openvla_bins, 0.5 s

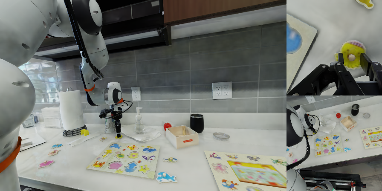R -163 261 775, 7 99 10, -26 -8 96, 30. Camera 352, -7 -99 -11

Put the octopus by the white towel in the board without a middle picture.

128 128 128 128 128 128 92
